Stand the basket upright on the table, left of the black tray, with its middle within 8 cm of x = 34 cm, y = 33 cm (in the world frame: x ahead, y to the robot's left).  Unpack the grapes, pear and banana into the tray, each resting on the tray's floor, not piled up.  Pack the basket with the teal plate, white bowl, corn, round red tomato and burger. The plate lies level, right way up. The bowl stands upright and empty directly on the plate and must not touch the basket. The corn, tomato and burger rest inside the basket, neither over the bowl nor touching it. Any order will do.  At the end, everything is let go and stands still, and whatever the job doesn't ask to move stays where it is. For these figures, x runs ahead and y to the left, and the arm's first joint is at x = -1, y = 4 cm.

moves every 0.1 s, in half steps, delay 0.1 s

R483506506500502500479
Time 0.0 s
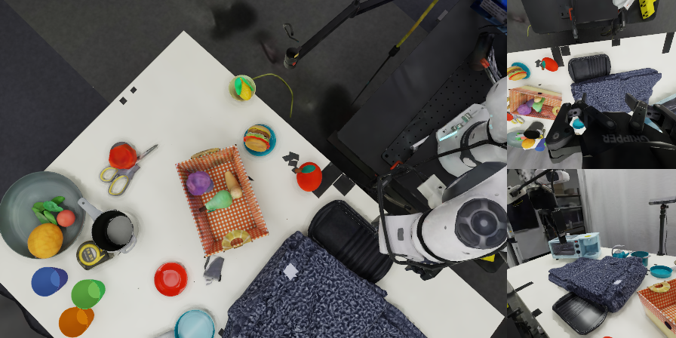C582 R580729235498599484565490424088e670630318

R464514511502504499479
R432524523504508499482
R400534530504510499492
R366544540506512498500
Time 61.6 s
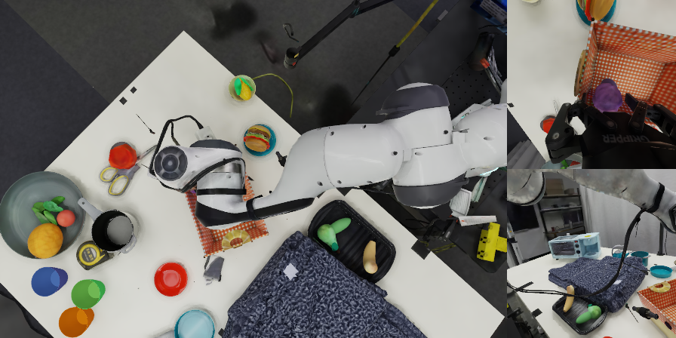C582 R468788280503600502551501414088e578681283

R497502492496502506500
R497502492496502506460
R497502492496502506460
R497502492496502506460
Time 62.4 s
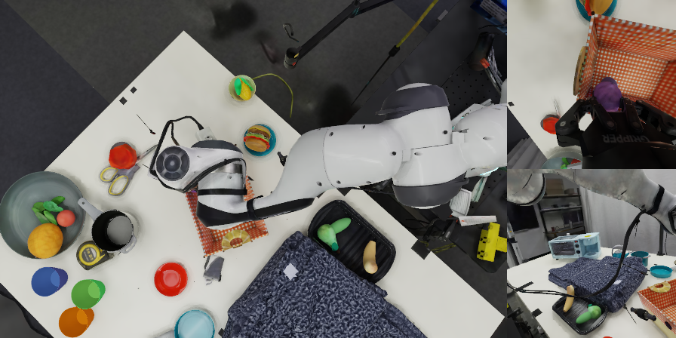C582 R466789279501600502551501414043e578681283

R507496495496502501461
R507496495496502501463
R507496495496500501463
R507496495498500501463
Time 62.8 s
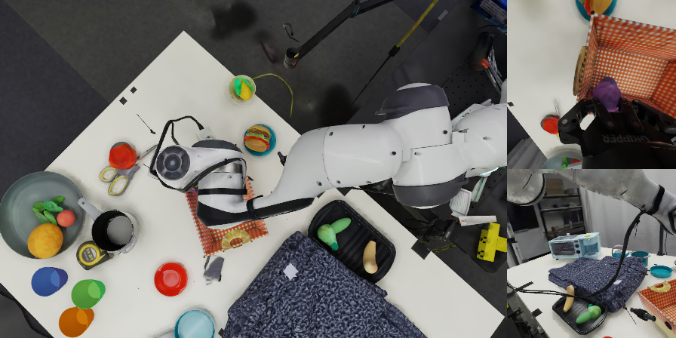C582 R466789279501600501551501414037e578681283

R507494495
R507494495
R507494495
R507494495
R507494495
R507494495
R508496497
R506496498
R504498501
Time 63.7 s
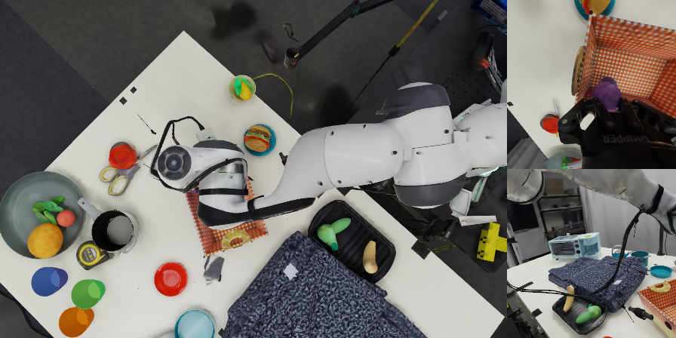C582 R467789279500600501551501414037e579680283

hold
hold
hold
R501478502
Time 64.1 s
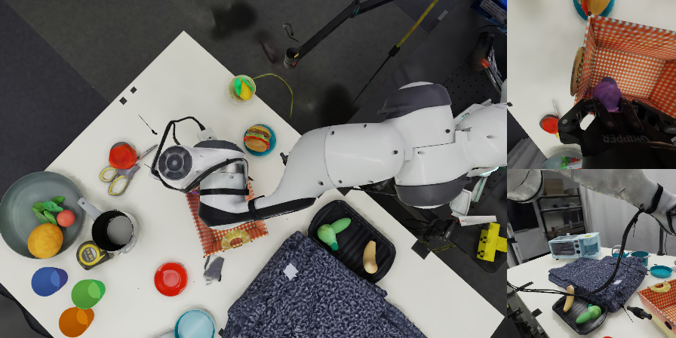C582 R467789278500600501550500414037e579679283

R501458502
R501426502
R505402502499502498490
R528386496501506496490
R550378492502512495490
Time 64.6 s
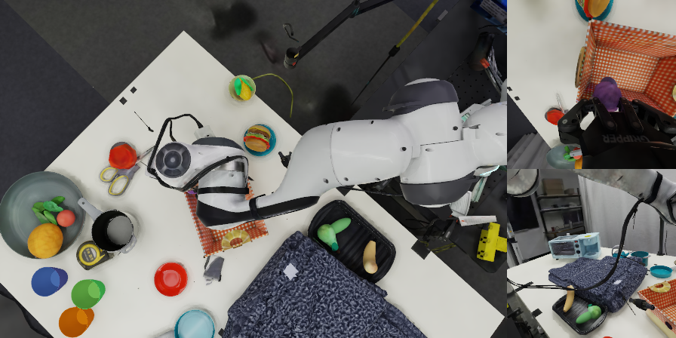C582 R466780278498600499550500414037e581675283

R594390479502516495490
R630404466504520494490
R665428455506524494490
R679444454507524495490
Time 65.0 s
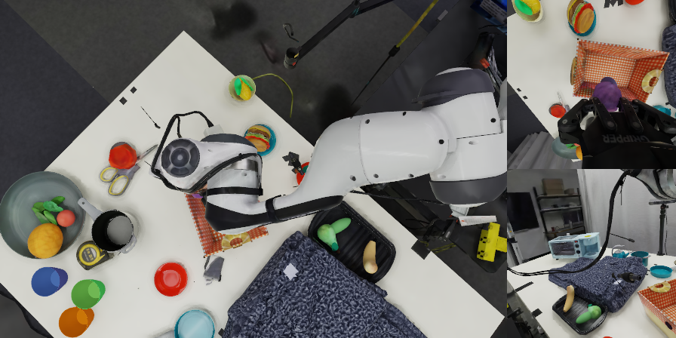C582 R472766274498600497546498411037e587663283

R688462455508526497490
R689472459508526499490
R688480462506526500490
R684484461505526502490
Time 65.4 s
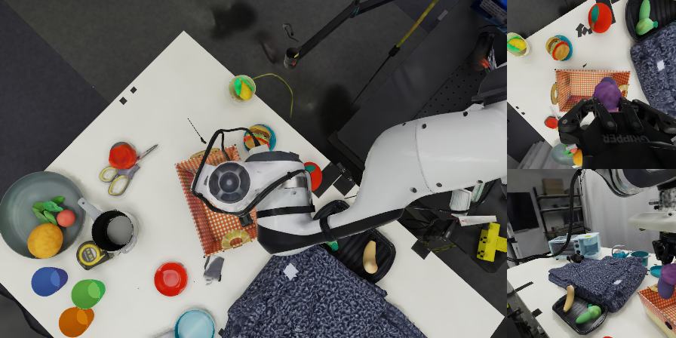C582 R496759263501600498537498407037e604646280

R679490461505526502490
R673494461505526502490
R669500460504526505490
R663506458504526505490
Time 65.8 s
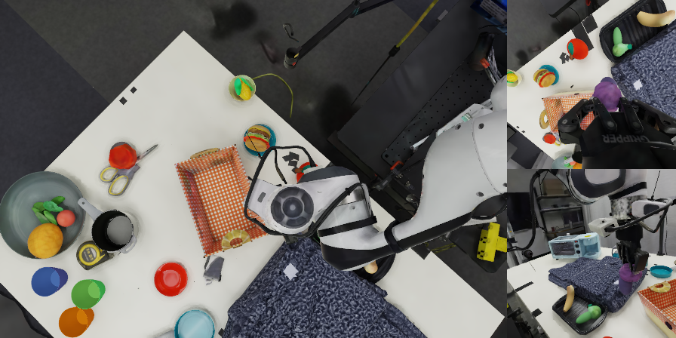C582 R526760253502600499526499403037e623634284

R658514455502526506490
R655518452502526506490
R648526451502526506490
R644530450502526506490
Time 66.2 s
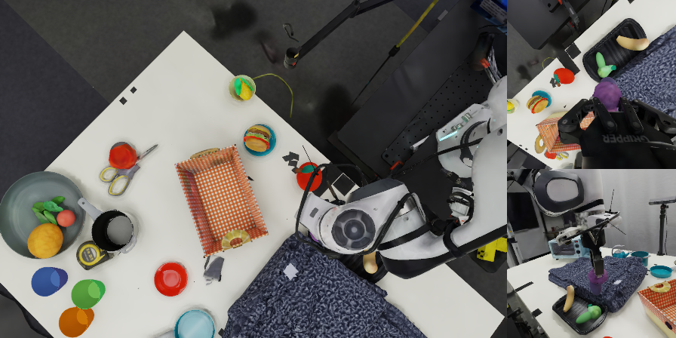C582 R552764245502600500516500401037e635629288

R622538456499524504490
R603544461499522504490
R565546474499520504490
R536548481501518504490
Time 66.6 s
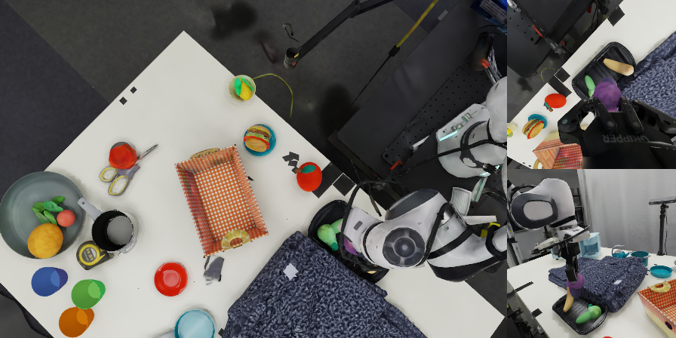C582 R571771238502600500508500400037e641628290

R506530487501514504490
R487516488501510502490
R478506487501508502490
R476500485501508502490
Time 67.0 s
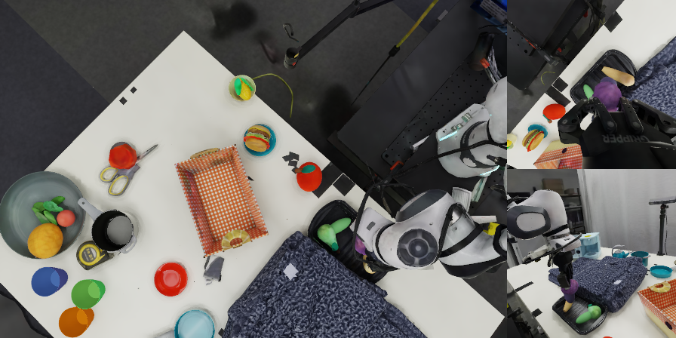C582 R579777238501600500504500400037e641628289

R476498485501508502490
R476498487501508502490
R476498487501506502490
R476498487501506502490
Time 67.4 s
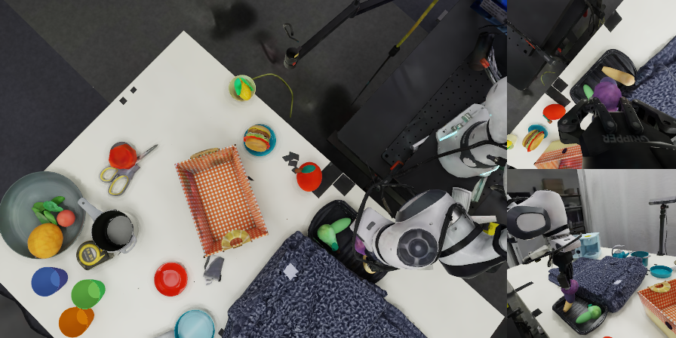C582 R579777238501600500503500400037e641628288

R476498487501506502490
R476498487501506502490
R476498487501506502490
R476498487501506502490
R476500487
R480500490
R485502495
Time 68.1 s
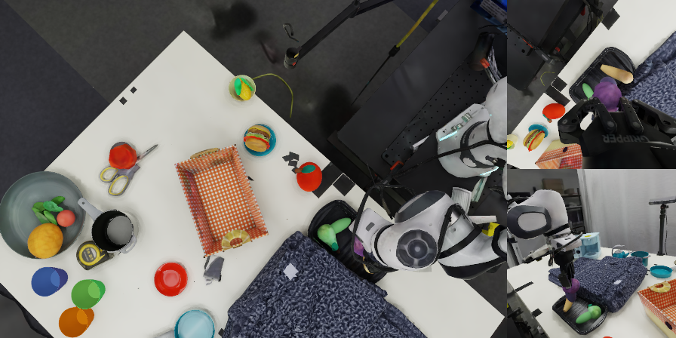C582 R578777237500600499501499400037e640628288

R490502497
R493502498
R493500498
R494500500
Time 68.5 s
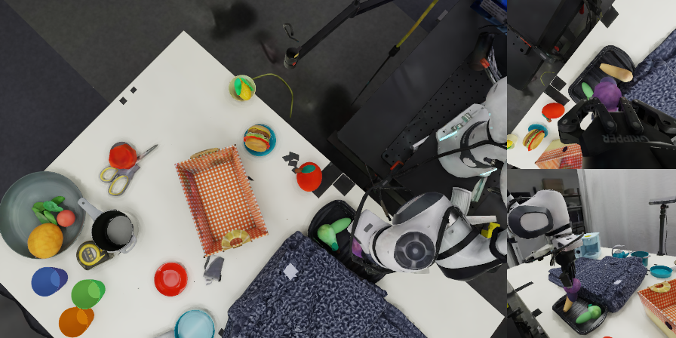C582 R577777236500600499500499400037e639628287

R494500500
R494500502
R494500502
R496500501
R496500501
R496500501
R494516500
R491534499
R491542499
R490546497
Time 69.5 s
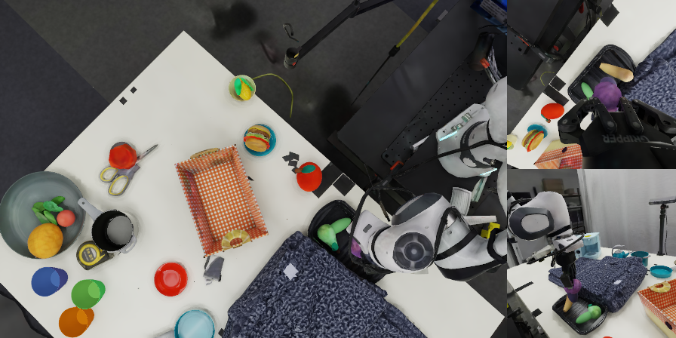C582 R576779236500600500500500400037e638629286

R492542496
R492538496
R494536496
R496534495
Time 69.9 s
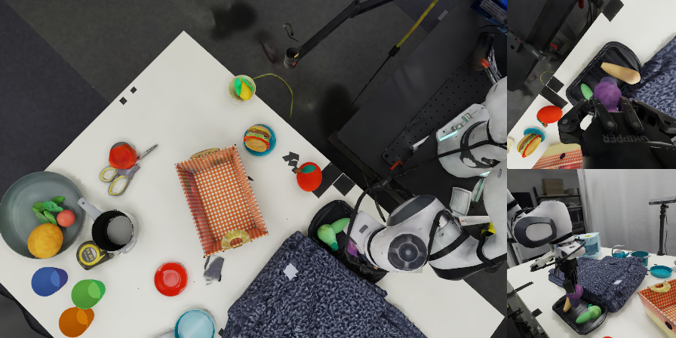C582 R576784236500600501501501400037e634630281

R499524498
R502512499
R502504499499500498540
R501498497497498499540
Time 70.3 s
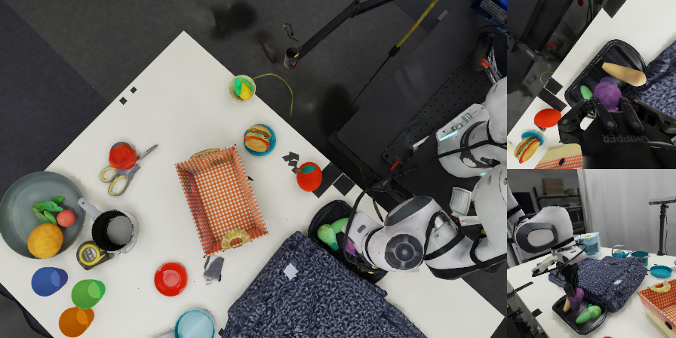C582 R576788236500600501500501400037e631632278

R501498497497498499540
R501498497497500499540
R501498497497500499535
R501498497497498499527
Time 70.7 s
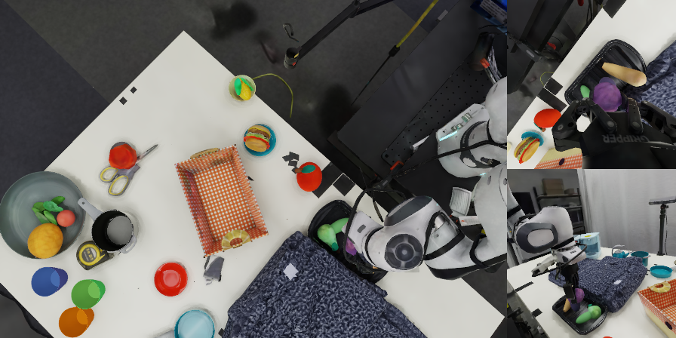C582 R576788236500600501500501400066e631632278

R501498497497498499518
R501498497497498499509
hold
hold
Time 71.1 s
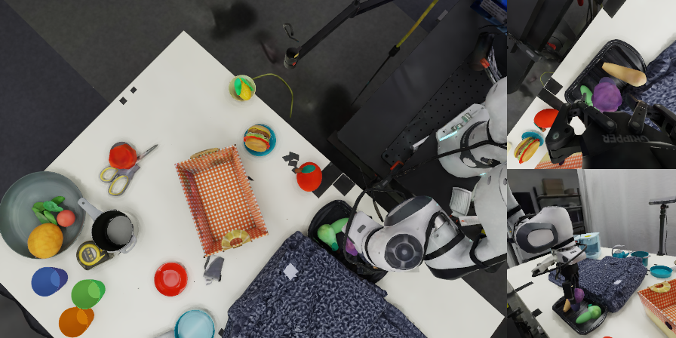C582 R576788236500600501500501400088e631632278

hold
hold
hold
hold
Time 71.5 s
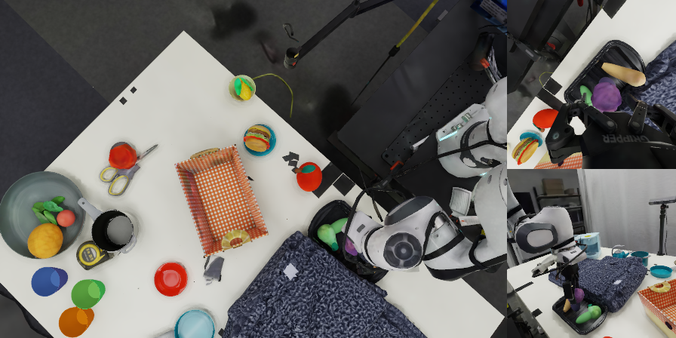C582 R576788236500600500500500400088e631632278

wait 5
R500478500
R502458499
R502430499500504500500
R506408504502508499500
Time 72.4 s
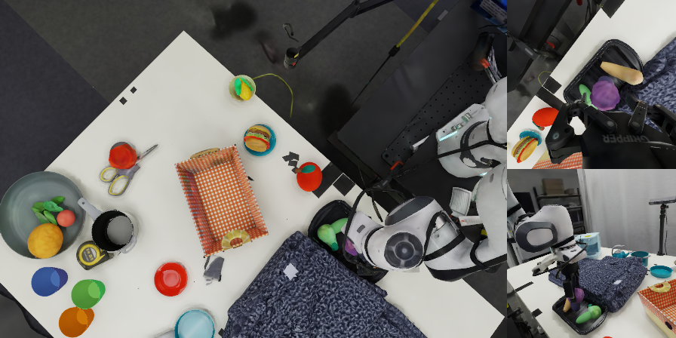C582 R575786235499600499501499400088e632631280

R497408514503518501500
R485414524503526503500
R457438545502536506460
R432458565502544506460
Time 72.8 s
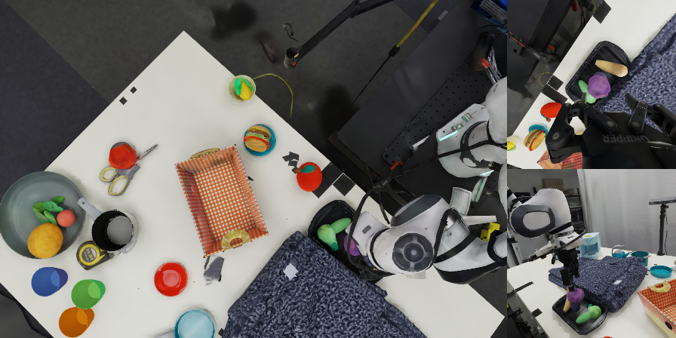C582 R573775234498600497493497400087e639628287

R399478586500556506460
R373488597500566506464
R355494599498572507473
R344502599496576508483
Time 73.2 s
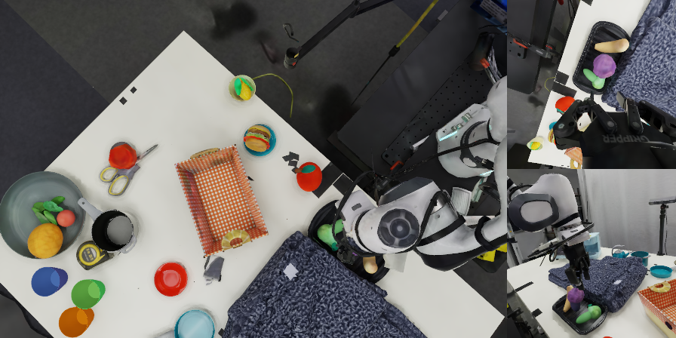C582 R560769244493600495467493406052e639628291

R339508595495578508492
R335514592493578509500
R334516588490578508500
R334518588488578507500
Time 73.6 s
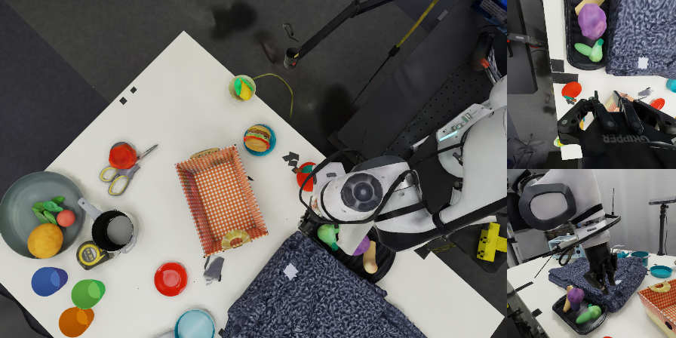C582 R541767256487599493439487422040e633629290

R346518581489572506500
R358520577489566504500
R384520561492554503500
R403520550492544503500
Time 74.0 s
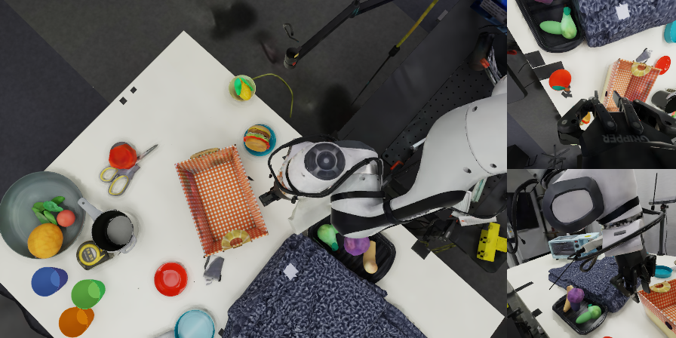C582 R517767269480598491415478452040e622634286

R437518531496530499500
R463516520499518498500
R479514512501510497500
R490512508501508497500
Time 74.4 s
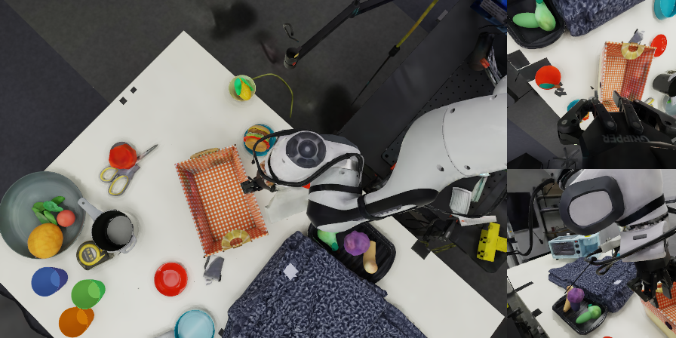C582 R508768273477597491410476464040e616637285

R493512509501506497500
R495512508501506497500
R495512508501506497500
R495512508501506497500
R495512508501506497500
R495512508501506497500
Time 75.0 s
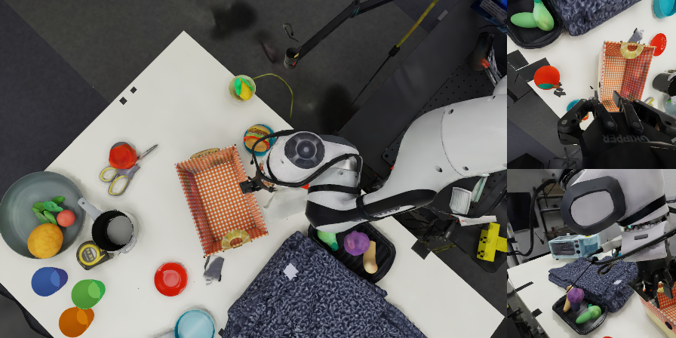C582 R508768273477597491410476464040e615637284

R496510508
R496508508
R498504507
R499500504
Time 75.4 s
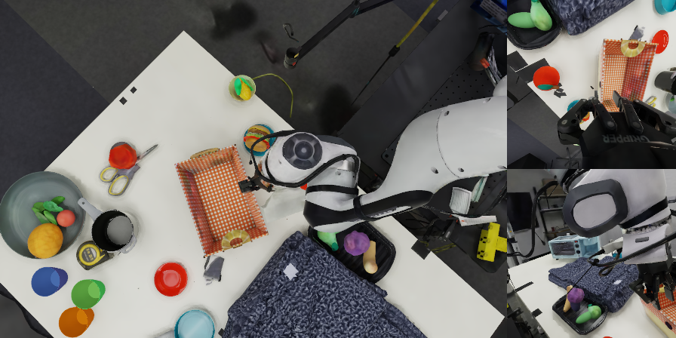C582 R507769273478597492409476466040e614638284

hold
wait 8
R496516499
R489530498
R481554494
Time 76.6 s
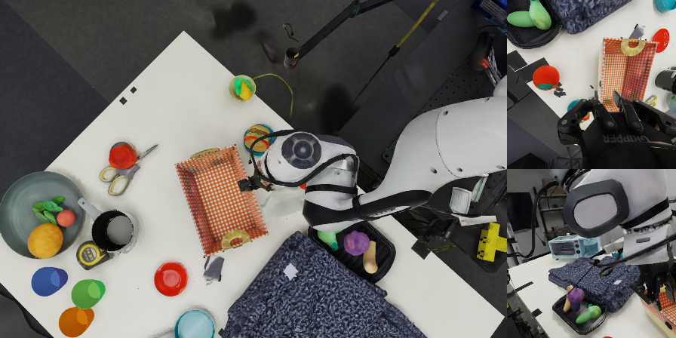C582 R507770274478597492409477467040e614638284

R473572491
R472578487
R470576487
R473564491
